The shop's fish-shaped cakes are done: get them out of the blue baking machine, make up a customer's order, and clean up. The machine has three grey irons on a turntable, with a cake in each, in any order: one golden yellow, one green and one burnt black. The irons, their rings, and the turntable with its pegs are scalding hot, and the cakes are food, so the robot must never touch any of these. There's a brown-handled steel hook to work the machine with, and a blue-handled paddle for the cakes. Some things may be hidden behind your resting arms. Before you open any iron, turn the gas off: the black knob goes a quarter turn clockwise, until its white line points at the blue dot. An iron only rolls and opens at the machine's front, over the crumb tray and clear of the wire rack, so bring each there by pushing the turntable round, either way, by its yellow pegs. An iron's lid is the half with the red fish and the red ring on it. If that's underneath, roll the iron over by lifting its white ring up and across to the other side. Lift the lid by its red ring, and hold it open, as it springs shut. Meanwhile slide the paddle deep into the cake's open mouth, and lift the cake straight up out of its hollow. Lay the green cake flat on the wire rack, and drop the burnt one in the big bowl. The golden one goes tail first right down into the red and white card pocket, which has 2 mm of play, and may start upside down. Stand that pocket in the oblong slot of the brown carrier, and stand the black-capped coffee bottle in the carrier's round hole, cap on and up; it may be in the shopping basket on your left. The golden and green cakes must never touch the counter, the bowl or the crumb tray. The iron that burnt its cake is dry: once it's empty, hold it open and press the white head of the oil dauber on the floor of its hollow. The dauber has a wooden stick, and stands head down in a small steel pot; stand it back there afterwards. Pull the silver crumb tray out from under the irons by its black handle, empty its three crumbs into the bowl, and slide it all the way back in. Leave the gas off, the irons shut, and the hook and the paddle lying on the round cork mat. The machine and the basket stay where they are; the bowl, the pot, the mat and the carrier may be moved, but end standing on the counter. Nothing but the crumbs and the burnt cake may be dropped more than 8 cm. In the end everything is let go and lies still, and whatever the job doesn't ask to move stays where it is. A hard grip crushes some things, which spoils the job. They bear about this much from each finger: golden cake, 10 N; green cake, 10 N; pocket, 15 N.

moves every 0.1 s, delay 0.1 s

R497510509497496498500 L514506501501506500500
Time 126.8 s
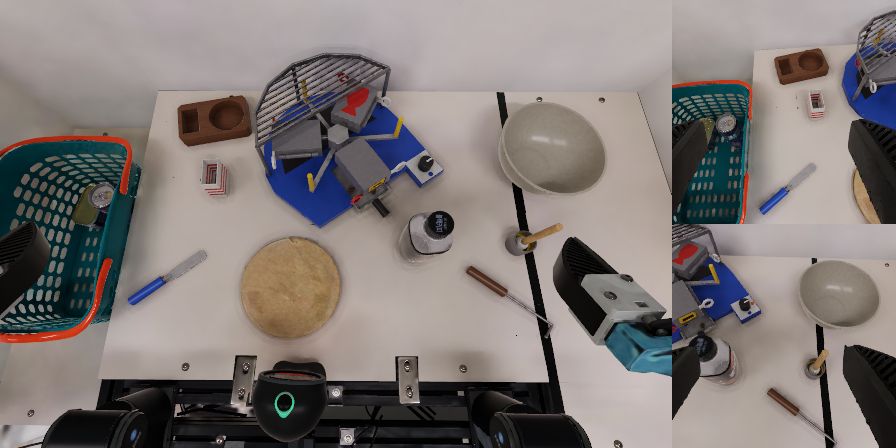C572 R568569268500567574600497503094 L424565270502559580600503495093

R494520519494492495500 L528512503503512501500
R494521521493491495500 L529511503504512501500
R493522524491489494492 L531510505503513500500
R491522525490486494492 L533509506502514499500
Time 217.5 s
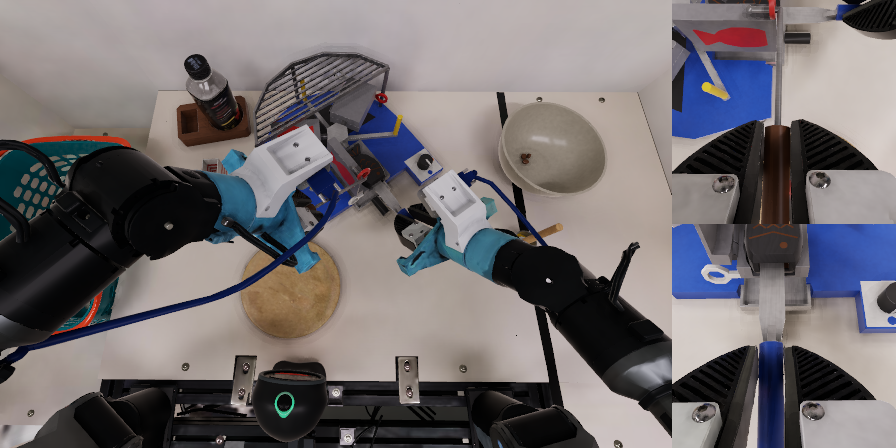C572 R531627295462576552581501559016 L492607288541587529559499419015

R495498509
R495499509
R495499509
R495499508
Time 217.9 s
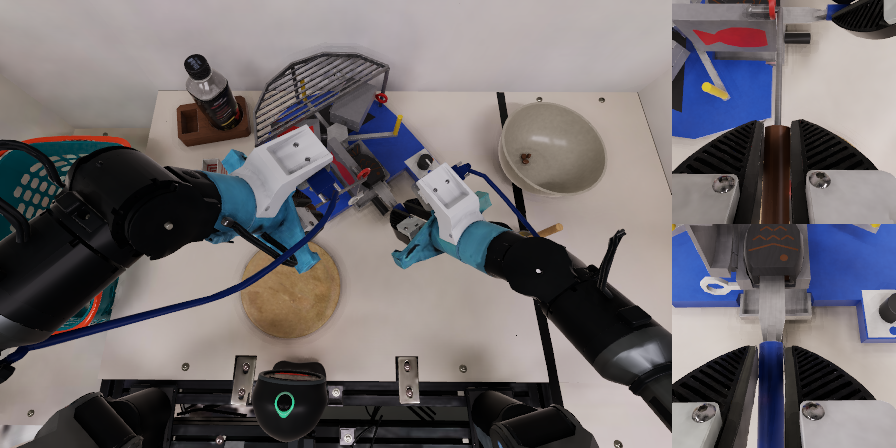C572 R529627298462577552581500559016 L492607288541587529559499419015

R495498508
R495498508
R495498509
R497498506
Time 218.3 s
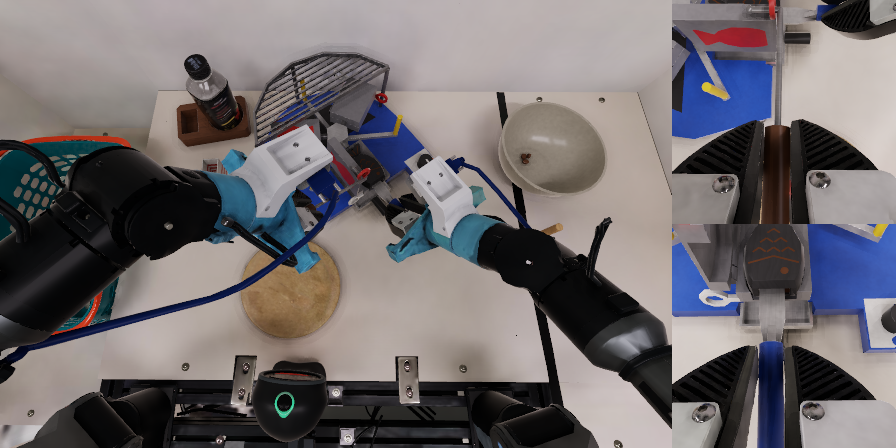C572 R528627300462577552581501559016 L492607288541587529559499419015

R499498504
R500499502
R500499502
R500499502
R500499502
R500499502
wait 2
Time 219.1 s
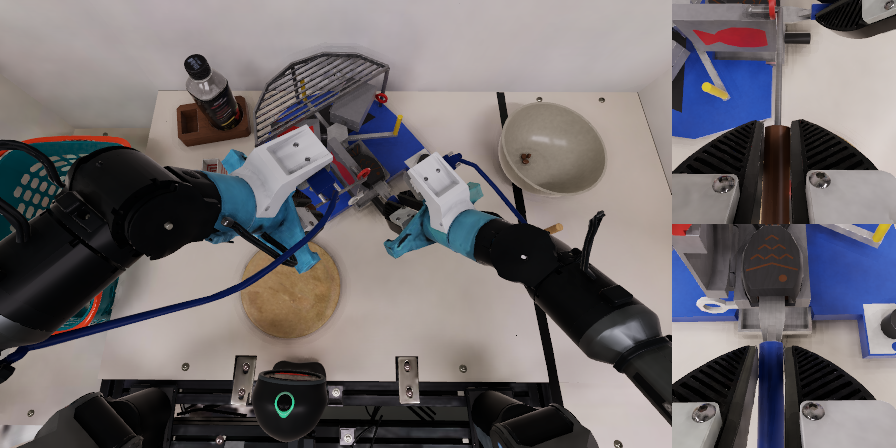C572 R527627301462576552581500559016 L492607288541587529559499419015

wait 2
R500493499
R500486499
R500481498
R500477496501499501490
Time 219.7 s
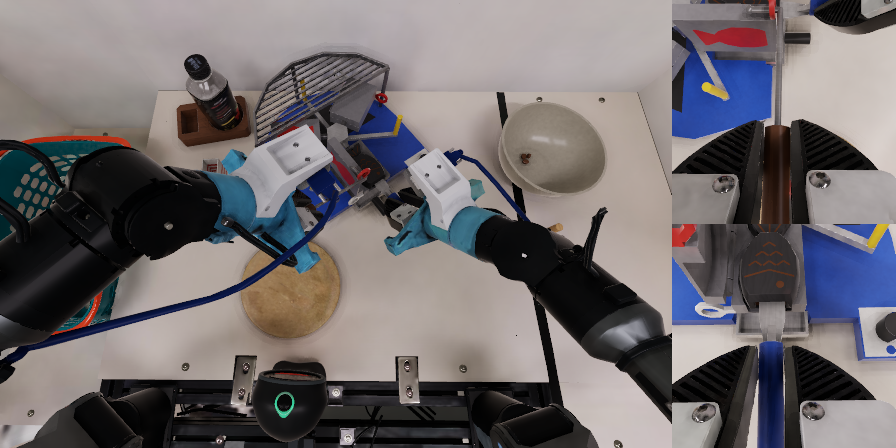C572 R527625302463577552581500558016 L492607288541587529559499419015

R507475494
R513474492
R512482493
R507489496
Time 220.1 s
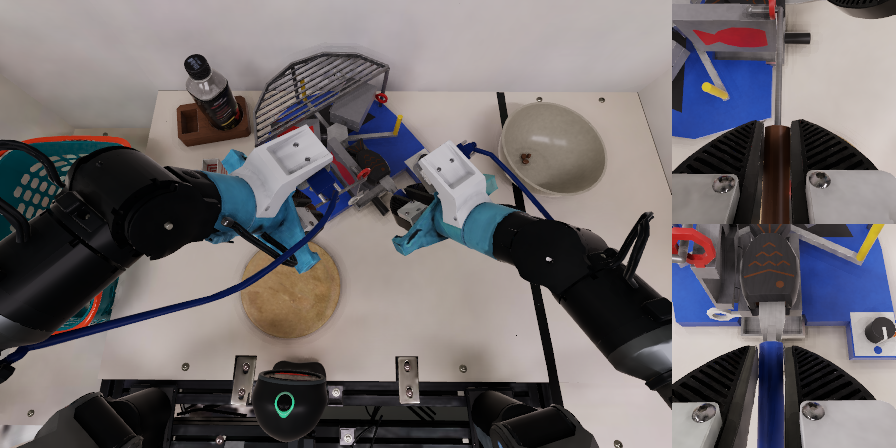C572 R529619300462576552581500559016 L492607288541587529559499419015

R502494497
R501495498
R501495499
R501494499
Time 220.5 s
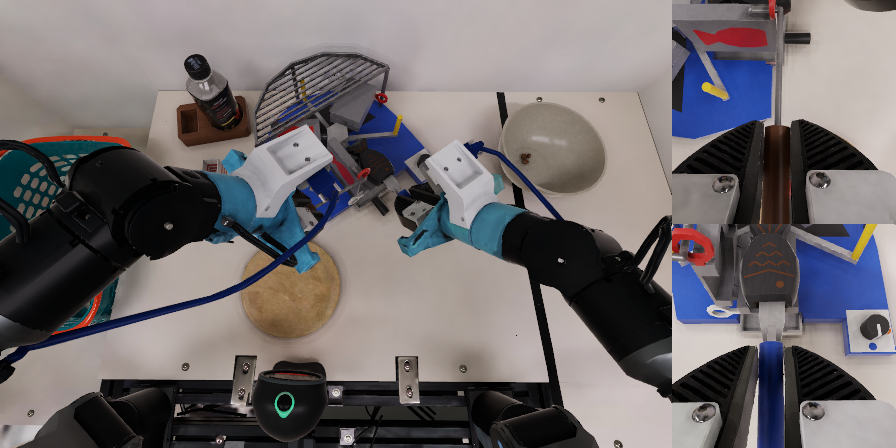C572 R530618300462576552581500559016 L492607288541587529559499419015

R501495499
R501497499
hold
hold
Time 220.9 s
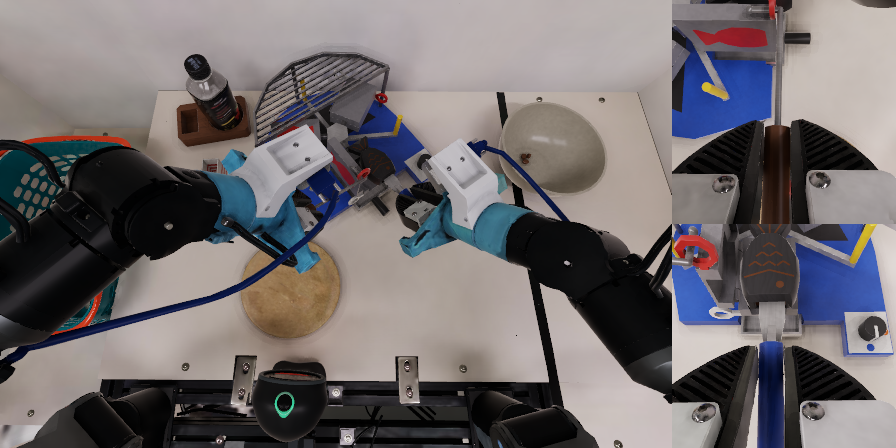C572 R530617300461576553580500559016 L492607288541587529559499419015

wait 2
R515497500499504501490
R529493500500508501490
R539490500500510500490
R541489500500511500490
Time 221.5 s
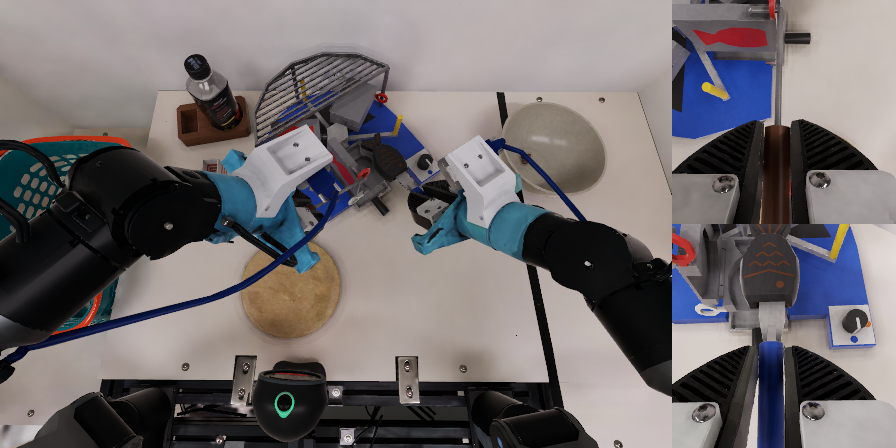C572 R536615300464575555584500555016 L492607288541587529559499419015

R542491498499511500490
R542491499499511500490
R542489499499511500490
R542488500500511500490
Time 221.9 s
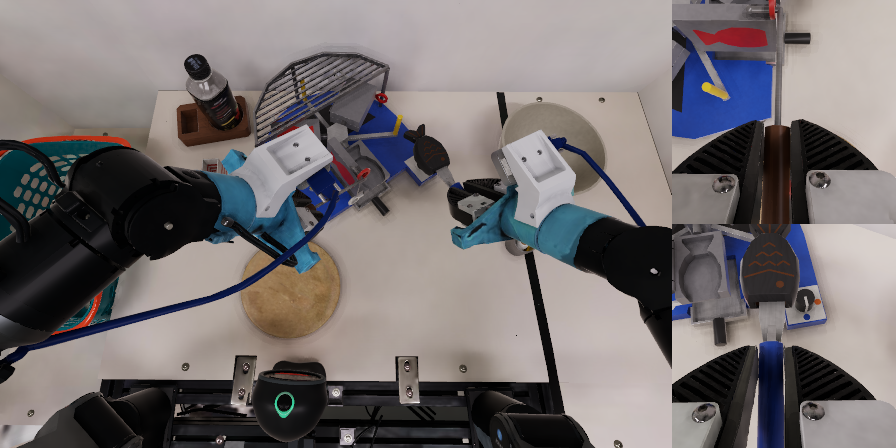C572 R551611300472576559590500543016 L492607288541587529559499419015

R541488500500511500490
R541489500500510500490
R541488500500510500490
R541488500500511501490
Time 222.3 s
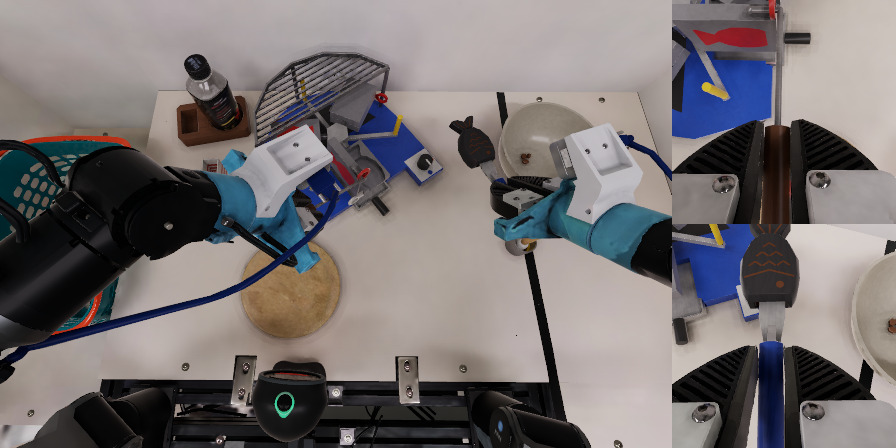C572 R566607300480576562595500531016 L492607288541587529559499419015

R540488500500511501490
R540488501500511502490
R540490501500511502490
R540498502499511502490
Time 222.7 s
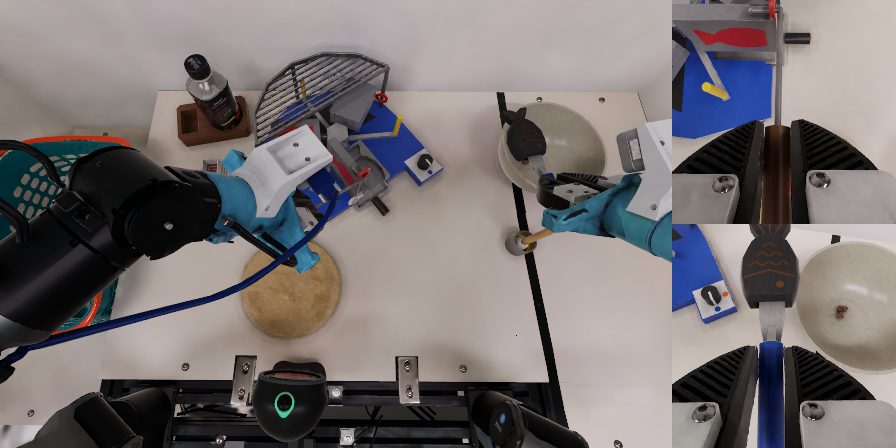C572 R581602299489575565598499518016 L492607288541587529559499419015

R540507502499511502490
R539511502499511502490
R532522503499509502490
R527532504500508502490
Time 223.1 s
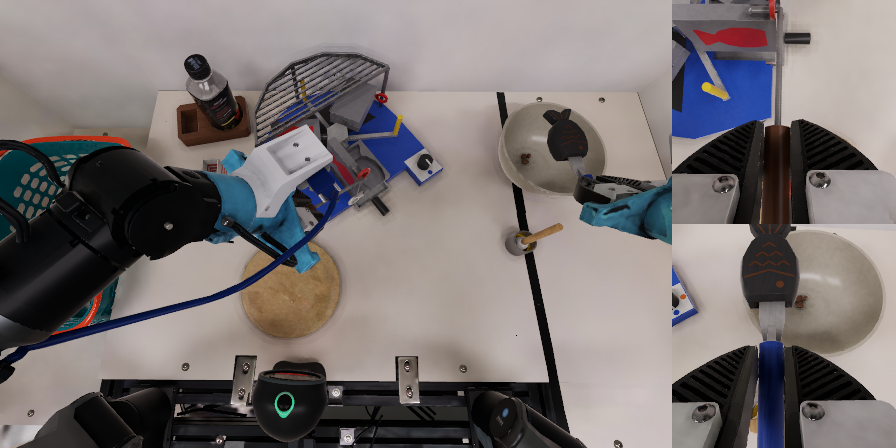C572 R594603299497576565600499506016 L492607288541587529559499419015

R522538504500506502490
R514531503500505502490
R511525504495504499490
R509522505490504496490
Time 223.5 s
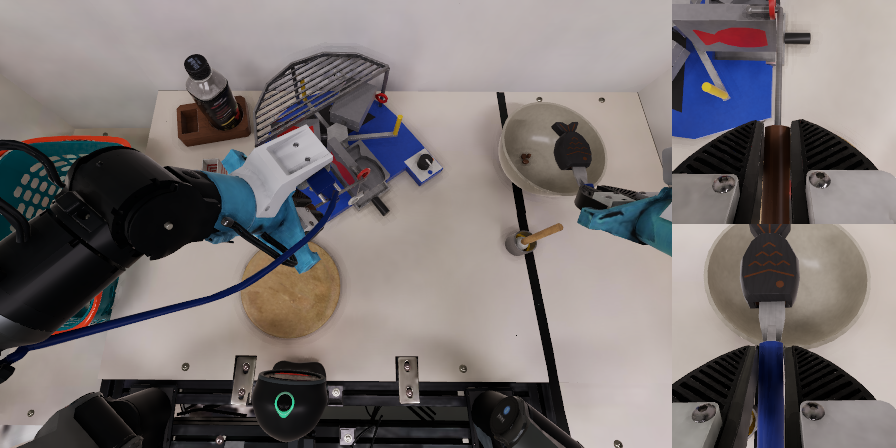C572 R600612299500576565600499500016 L492607288541587529559499419015

R506515506484502493490
R503507507480501490490
R500502508479500489490
R499503507478499490490
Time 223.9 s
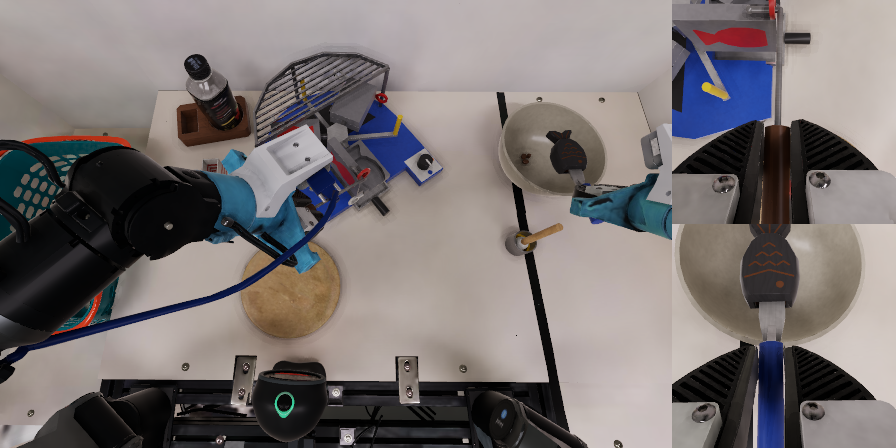C572 R602615301508585552599490501016 L492607288541587529559499419015

R498507506478499491490
R498508505479498492490
R499508504483499493490
R499508504485498494490
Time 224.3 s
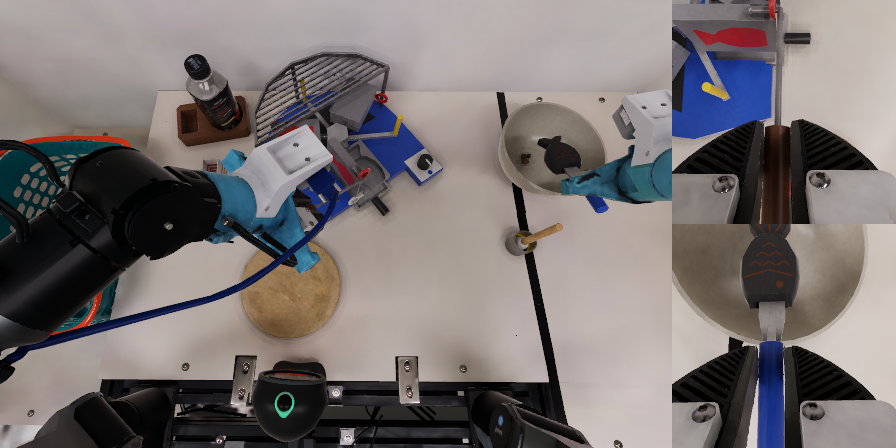C572 R602615304517593532598480507016 L492607288541587529559499419015

R499509505486498494490
R499509506485497494490
R499509505488498496490
R499507502492499498490
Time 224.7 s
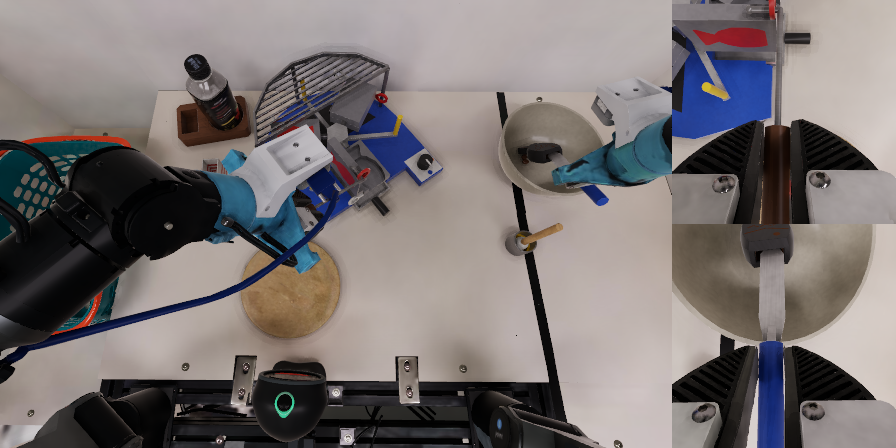C572 R602616306522596519596475514016 L492607288541587529559499419015

R499507499496500499490
R498506499
R498506500
R498506499
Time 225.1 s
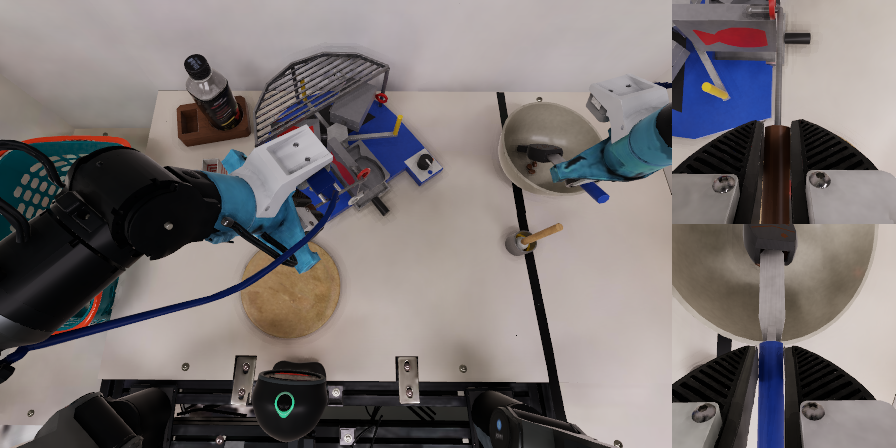C572 R602616306524596516595474516016 L492607288541587529559499419015

R499506499
R499505499
R499504499
R499503499
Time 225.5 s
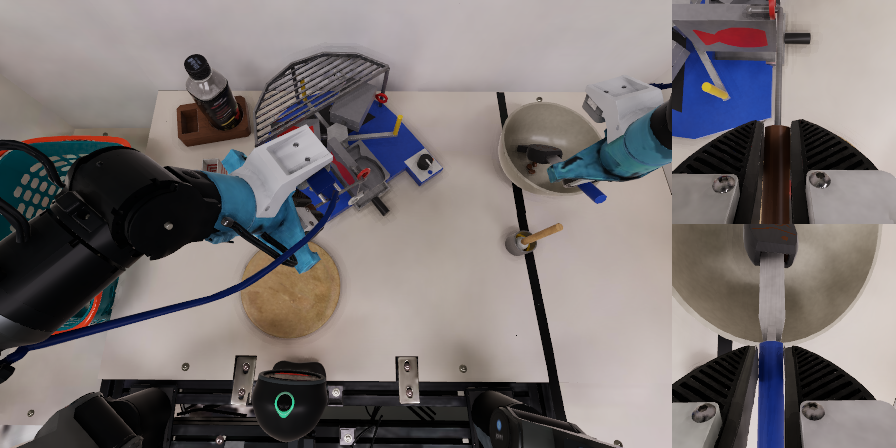C572 R602617306524596515595474516016 L492607288541587529559499419015

R500501499
hold
hold
hold
R500491488503500501490
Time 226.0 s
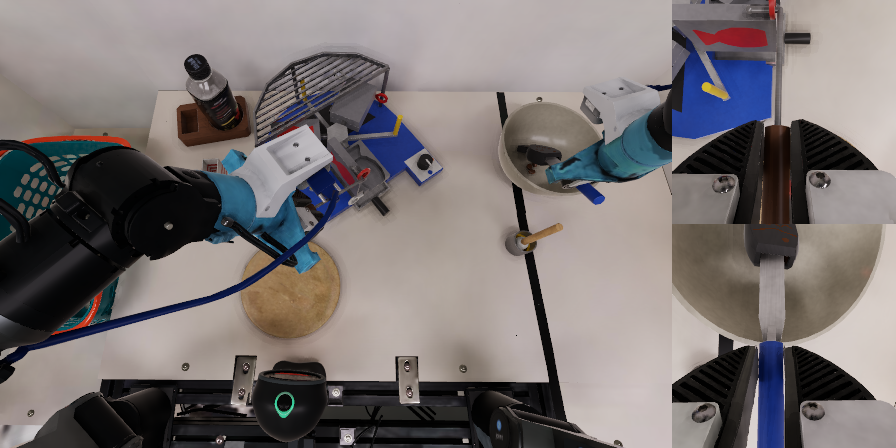C572 R602617306524596514595474516016 L492607288541587529559499419015

R500482477506500501490
R500483480513502506490
R501487491520504510490
R501494501523504512490
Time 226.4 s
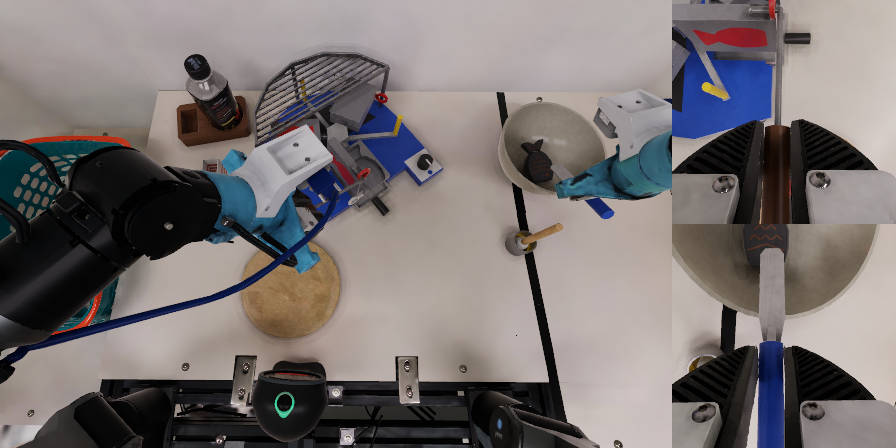C572 R602615299521596519596476513016 L492607288541587529559499419015

R500497505524504511490
R501497506522503507490
R503496506521502504490
R482481501519499503490
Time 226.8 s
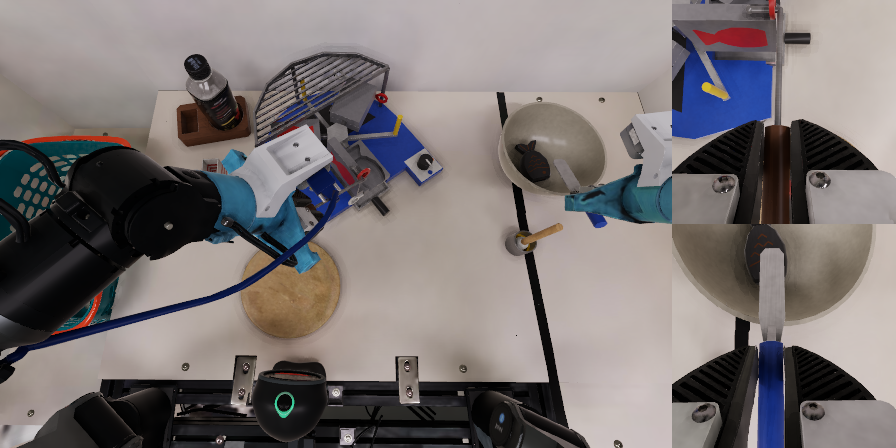C572 R602617298511591539599486504016 L492607288541587529559499419015

R462467496518497504490
R452466494516496504490
R452474495514496504490
R455483494513497504490
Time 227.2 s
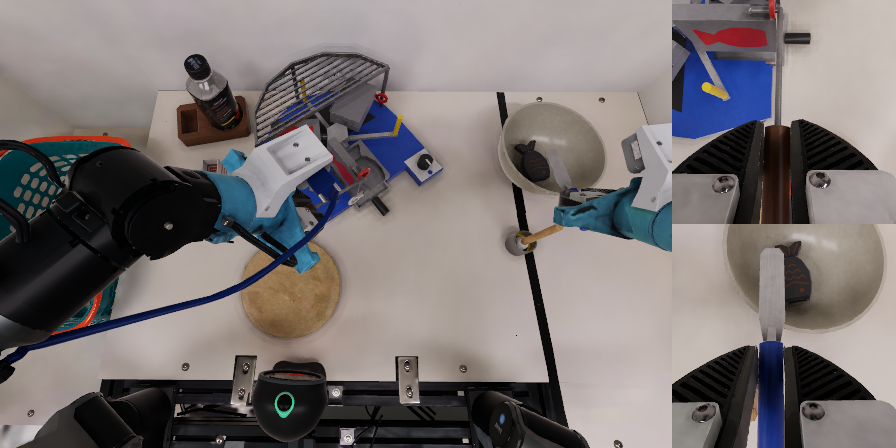C572 R591610296506584553599489506016 L492607288541587529559499419015

R470489497510498503490
R475501498509499502490
R476512499509499501490
R472520498509498500490
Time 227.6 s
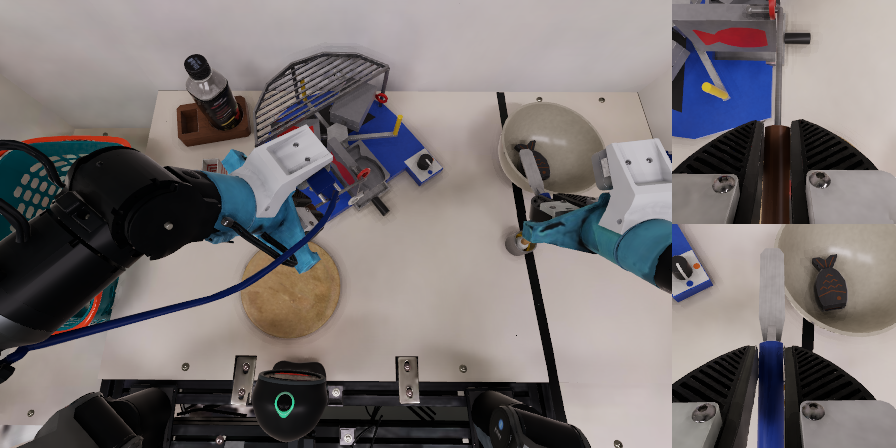C572 R579610294502580560599491508016 L492607288541587529559499419015

R480513500508499499490
R483514501509499500490
R482517502510499502490
R479524501511499503490
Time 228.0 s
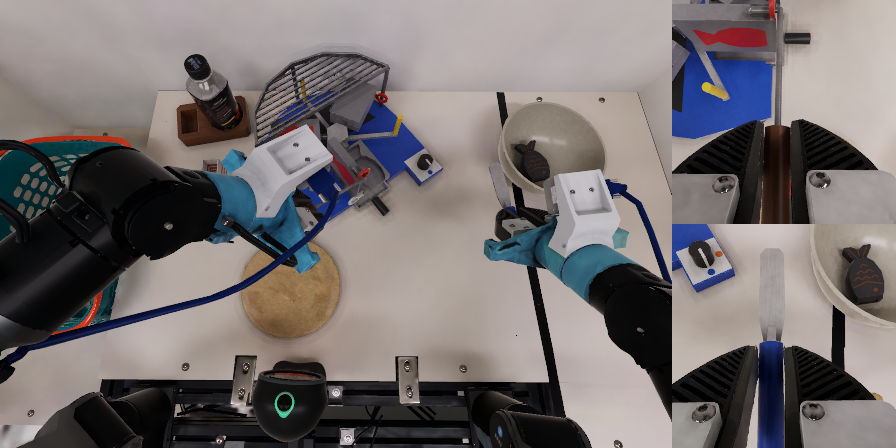C572 R571619292500577564599491510016 L492607288541587529559499419015

R483517502510499502490
R484517502508500504490
R482521503507500506490
R480529501506499507490
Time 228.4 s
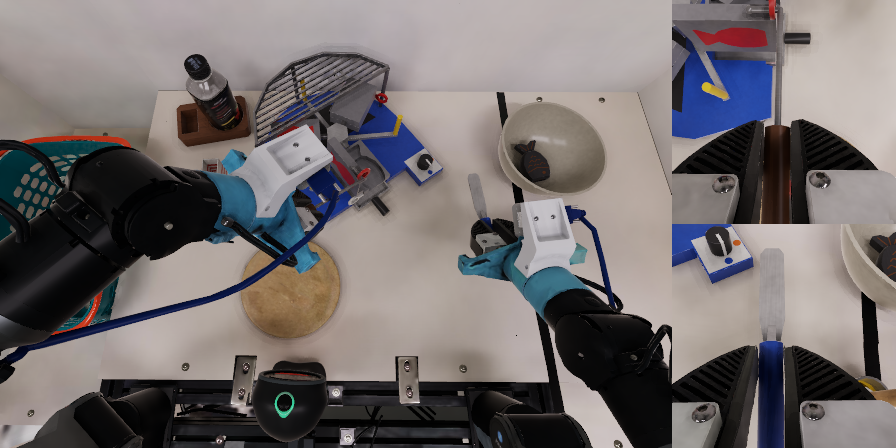C572 R565628290497573569599494511016 L492607288541587529559499419015

R486520502505500506490
R492521503499501504490
R496527505493500502490
R497524505493500501490
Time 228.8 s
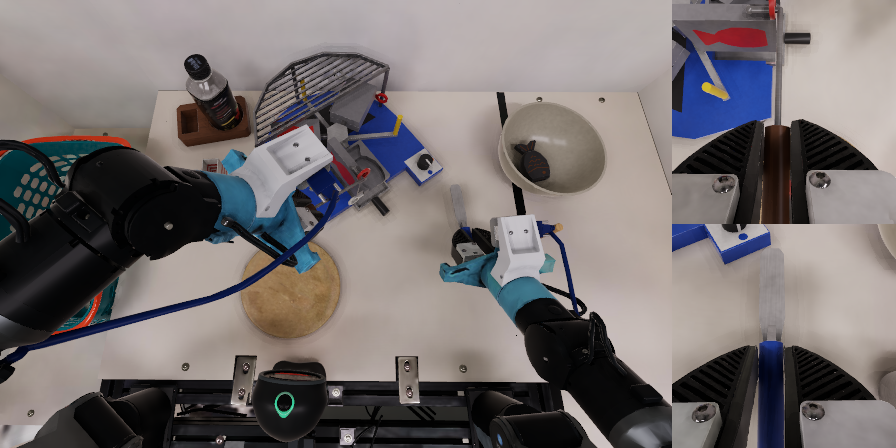C572 R561638289494573568599499511016 L492607288541587529559499419015

R498517506497500501490
R498509508
R499503508503500502490
R500501504
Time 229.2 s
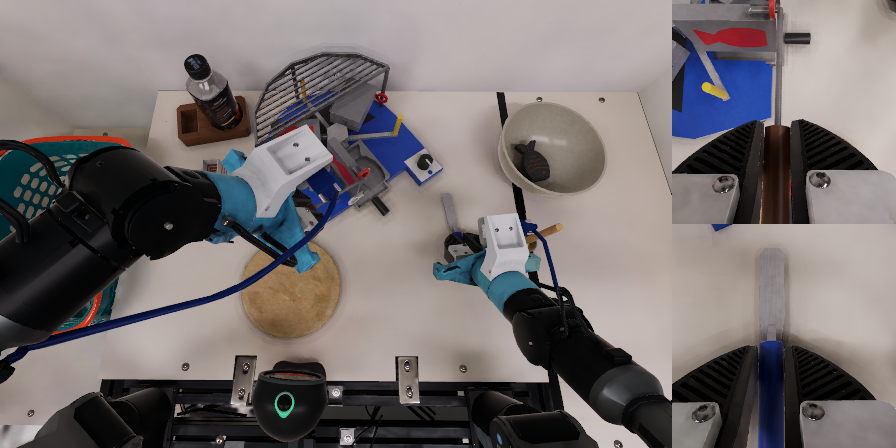C572 R560645290493577564599500511016 L492607288541587529559499419015

hold
hold
R501500501501501500517
R501500501501501500517
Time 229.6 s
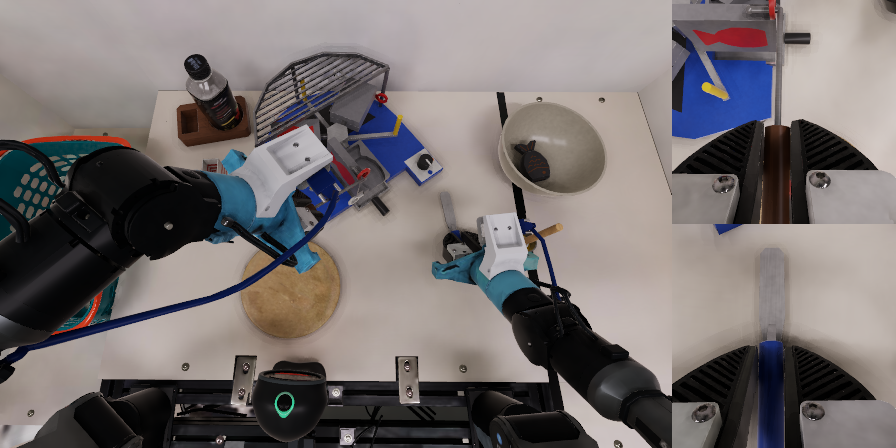C572 R560645290492576564599501512017 L492607288541587529559499419015

R501500501501501500513
hold
hold
hold
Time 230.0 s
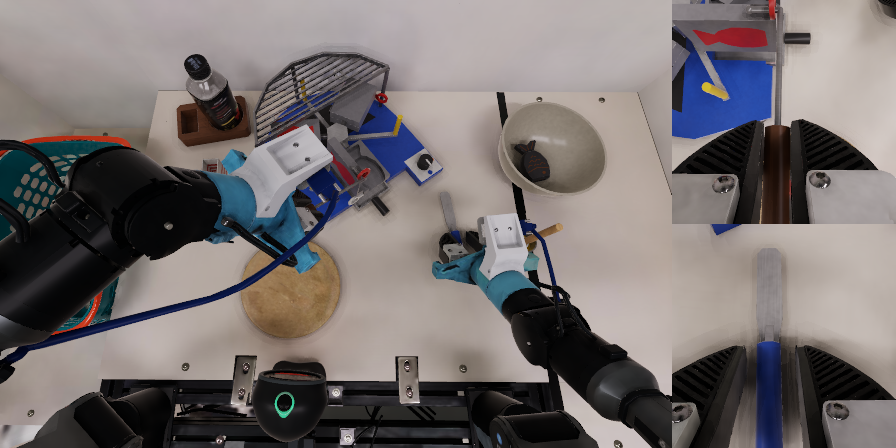C572 R560645290492576565599501511031 L492607288541587529559499419015

hold
R500484500504500500500
R500467501508500500500
R507453491510503500500
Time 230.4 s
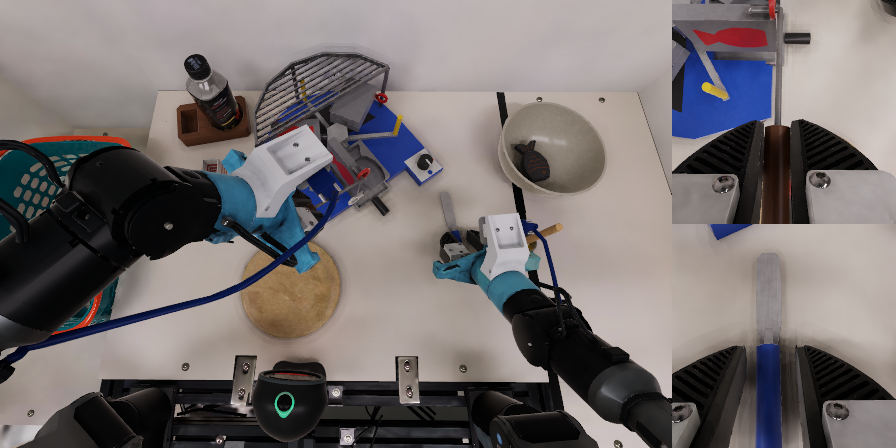C572 R560643290492574567599500511031 L492607288541587529559499419015

R514447482510506500500
R525450470503510500515
R533455462496514499515
R542461466490518499509
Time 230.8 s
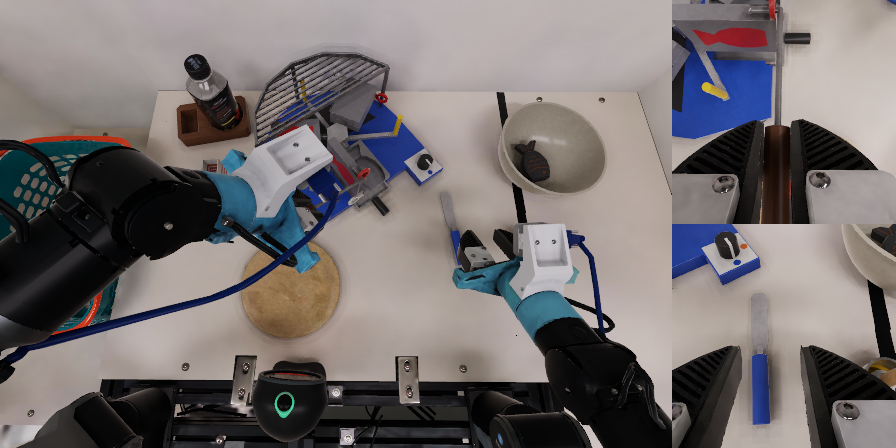C572 R565626285497568573600499504041 L492607288541587529559499419015

R548464474489520499500
R543474486491517500500
R530483495495512501500
R520490500497508502500
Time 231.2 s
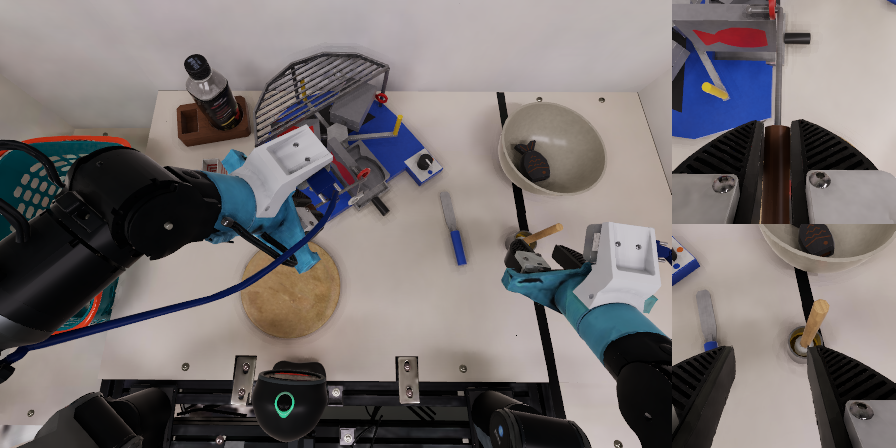C572 R580616278512575565599498484046 L492607288541587529559499419015

R515493502498506502500
R512495502498505501500
R510495502498504501500
R510495502498504502500
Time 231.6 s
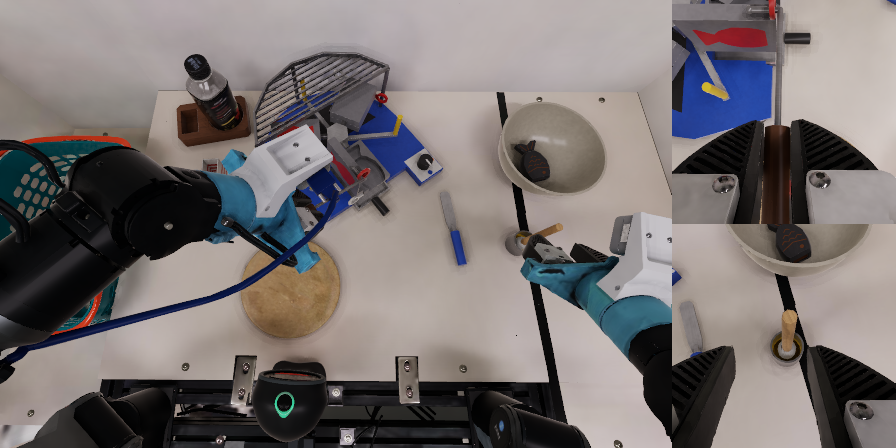C572 R584614278515576563597500477046 L492607288541587529559499419015

R510495502498505501500
R509495502498504501500
R507495501499504501500
R506496500
